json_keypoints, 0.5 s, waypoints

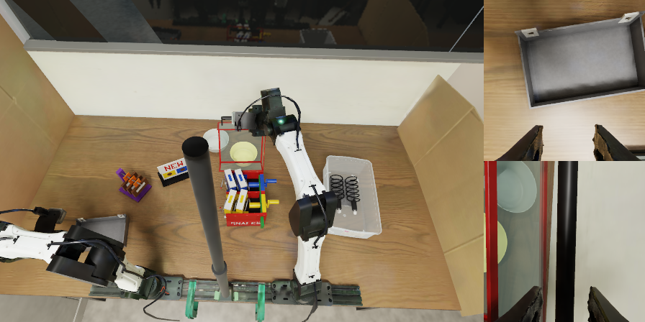R 524 -60 297, 66 39 -65, 68 5 73, 32. L 112 511 165, 42 -2 -91, 0 -100 2, 35. Camera -112 -36 1008, 54 0 -84, 3 -100 2
{"right": {"points": [445.2, -106.0, 374.3, 506.6, -61.0, 278.0, 542.1, -58.3, 315.9]}, "left": {"points": [61.8, 513.5, 274.5, 111.6, 483.7, 165.9, 111.6, 538.6, 164.8]}}

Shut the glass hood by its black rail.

{"right": {"points": [454.2, -102.8, 366.7, 516.6, -59.1, 270.5, 551.9, -57.2, 308.0]}, "left": {"points": [61.9, 513.1, 274.5, 111.7, 483.9, 165.8, 111.6, 538.4, 164.8]}}
